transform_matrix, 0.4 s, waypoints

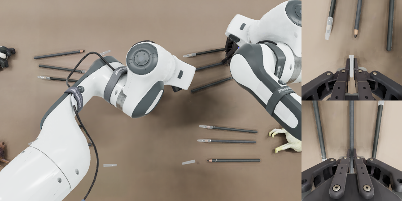R 674 -250 15, -4 18 -98, 97 24 0, 7. L 632 -78 14, 12 -30 -95, -93 -36 0, 10. Camera 437 13 883, 12 -1 -99, -1 -100 1
right matrix: -0.234 0.971 -0.042 0.674 0.954 0.238 0.182 -0.250 0.187 0.003 -0.982 0.015; gripper: 0.007
left matrix: 0.336 -0.935 0.115 0.632 -0.885 -0.355 -0.300 -0.078 0.321 -0.001 -0.947 0.014; gripper: 0.010

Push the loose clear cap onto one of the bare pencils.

right matrix: -0.234 0.971 -0.042 0.673 0.954 0.238 0.182 -0.250 0.187 0.003 -0.982 0.023; gripper: 0.000
left matrix: 0.332 -0.938 0.104 0.627 -0.891 -0.348 -0.293 -0.072 0.311 0.004 -0.951 0.076; gripper: 0.000
